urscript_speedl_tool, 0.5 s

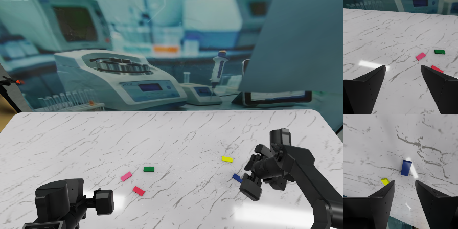R 256 642 309, -27 92 29, -53 11 -84, 36. L -269 574 219, -7 66 75, 100 1 9, 63. Camera 704, -1 72 69, 100 2 0

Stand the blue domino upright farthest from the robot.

speedl(in_tool([0.008, 0.000, 0.017, -0.06, -0.02, 0.24]), a=5) # right
rq_move(148) # right
speedl(in_tool([0.001, 0.000, -0.001, 0.00, 0.00, 0.01]), a=5) # left
rq_move(64) # left
